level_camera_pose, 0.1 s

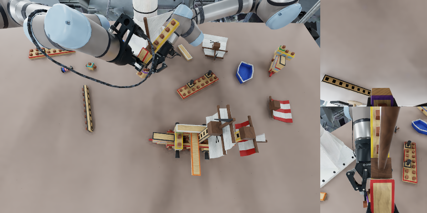R -56 452 397, 41 81 43, 71 2 -71, 32. L -39 584 450, -53 63 -57, 80 14 -59, 32. Camera 704, 4 91 42, 100 -5 0
R486613349541581543571502429032 L490646362447563443580514441032

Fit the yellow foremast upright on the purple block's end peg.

R492618355542579545573500432000 L502643366440546435573499432000
